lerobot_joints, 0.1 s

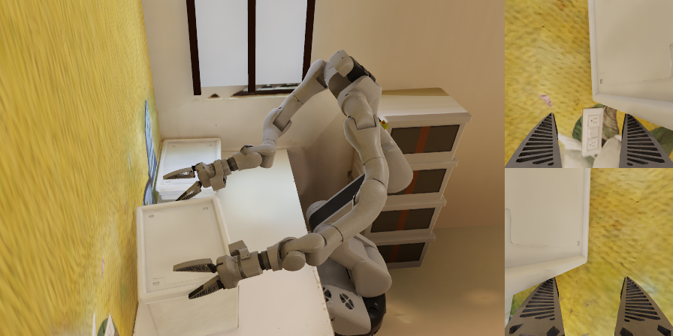R joints -5 1 -79 -82 -55 -66 25, 697 173 337, 94 19 -27, 27 6 96, 118. L joints 59 65 -14 -64 29 -30 -7, 636 647 340, 96 0 -27, -27 1 -96, 117. Camera 524 1571 1377, -8 -82 -56, -99 10 0
{"right_j1.pos": -4.8, "right_j2.pos": 1.5, "right_j3.pos": -78.7, "right_j4.pos": -82.3, "right_j5.pos": -55.2, "right_j6.pos": -66.0, "right_j7.pos": 25.3, "right_grip.pos": 98, "left_j1.pos": 58.9, "left_j2.pos": 65.1, "left_j3.pos": -14.1, "left_j4.pos": -64.2, "left_j5.pos": 29.0, "left_j6.pos": -29.6, "left_j7.pos": -7.2, "left_grip.pos": 98}

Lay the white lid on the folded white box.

{"right_j1.pos": -5.0, "right_j2.pos": 2.9, "right_j3.pos": -78.8, "right_j4.pos": -81.5, "right_j5.pos": -54.7, "right_j6.pos": -64.8, "right_j7.pos": 25.0, "right_grip.pos": 99, "left_j1.pos": 60.0, "left_j2.pos": 64.8, "left_j3.pos": -14.2, "left_j4.pos": -66.0, "left_j5.pos": 28.3, "left_j6.pos": -29.6, "left_j7.pos": -7.8, "left_grip.pos": 98}
